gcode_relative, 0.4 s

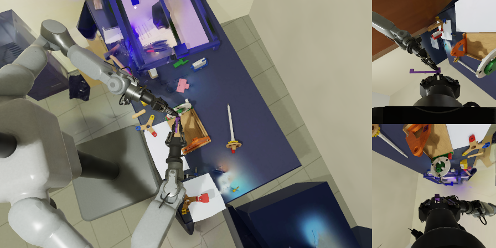R 531 -34 299, 41 89 -19, -91 40 -10, 20. L 536 -9 308, 63 -75 -20, 30 47 -83, 10. Camera 461 -308 1344, 9 23 -97, 93 -36 0

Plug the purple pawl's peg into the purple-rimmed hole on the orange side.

T1 G91 G1 X-0.3 Y0.4 Z-0.2 A0.0 B0.0 C0.0 S0.0
T2 G91 G1 X-0.3 Y0.4 Z0.6 A0.0 B0.0 C0.0 S22.3
